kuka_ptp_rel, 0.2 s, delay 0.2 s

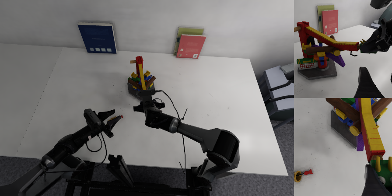R joints 59 92 -66 -47 48 75, 298 -19 188, 68 12 -72, 20 -98 2, 26. L joints -26 41 -12 52 -24 -47, 198 121 236, 69 -71 -15, -71 -70 2, 35. Camera -125 -22 948, 51 1 -86, 5 -100 2

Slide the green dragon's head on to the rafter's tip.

R: PTP_REL {A1 -0.64, A2 0.74, A3 -0.67, A4 0.15, A5 -0.40, A6 -0.45}
R: GRIP(0.0)
L: GRIP(35.7)
